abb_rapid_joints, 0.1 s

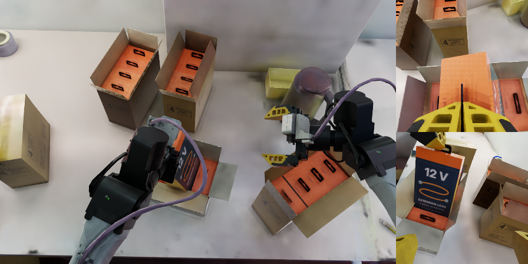R joints 19 93 98 -41 -53 -49, 349 -54 375, 21 91 -35, 95 -10 31, 84. L joints -24 74 90 -56 -8 -1, 327 187 352, 74 -19 -65, -30 -95 -7, 1. Camera -1 129 1022, 48 -3 -87, 0 -100 3
T_ROB_R: MoveAbsJ [18.8,92.9,98.3,-41.2,-52.6,-49.4], vmax, fine, tool0;
T_ROB_R: g_MoveTo 83.8;
T_ROB_L: MoveAbsJ [-24.4,74.2,89.9,-56.2,-7.5,-1.2], vmax, fine, tool0;
T_ROB_L: g_MoveTo 1.4;

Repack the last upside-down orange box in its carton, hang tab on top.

T_ROB_R: g_MoveTo 84.5;
T_ROB_L: MoveAbsJ [-37.5,79.7,89.1,-58.4,-26.0,-4.8], vmax, fine, tool0;
T_ROB_L: g_MoveTo 0.0;
